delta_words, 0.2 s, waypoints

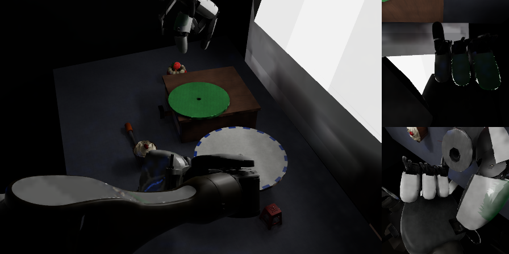R -10 579 489, 12 98 19, 86 0 -52, 56, tips 29 114 71, 31 33 77, 19 75 5, 35 73 -7, 50 72 -24. L 8 488 932, 31 77 -55, 67 23 71, 64, tips 37 -123 67, 38 -34 72, 19 -76 8, 34 -74 -5, 46 -74 -24. Camera 667, 0 64 77, 100 0 0

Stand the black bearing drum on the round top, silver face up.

R right 43 up 41 away 45 tipaway 2 cw 8 tipright 1 close 16 L right 0 tipaway 0 open 5t500500500i500499500
